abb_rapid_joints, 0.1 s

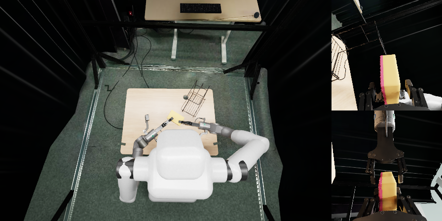R joints 40 47 -97 -77 -64 -10 -63, 313 -31 247, 15 98 13, -23 -9 97, 29. L joints 29 9 4 -103 -65 35 -37, 331 30 259, 64 -77 7, -23 -10 97, 59. Camera 1 48 1345, 34 2 -94, 1 -100 -1
T_ROB_R: MoveAbsJ [39.9,46.9,-97.3,-76.6,-64.4,-10.2,-63.3], vmax, fine, tool0;
T_ROB_R: g_MoveTo 28.7;
T_ROB_L: MoveAbsJ [28.6,8.8,4.0,-102.7,-65.3,34.7,-36.6], vmax, fine, tool0;
T_ROB_L: g_MoveTo 59.1;

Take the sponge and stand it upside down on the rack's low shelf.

T_ROB_R: MoveAbsJ [39.9,46.9,-97.3,-76.6,-64.4,-10.2,-63.4], vmax, fine, tool0;
T_ROB_R: g_MoveTo 16.5;
T_ROB_L: MoveAbsJ [28.5,9.2,4.6,-102.7,-66.3,34.4,-35.6], vmax, fine, tool0;
T_ROB_L: g_MoveTo 19.3;
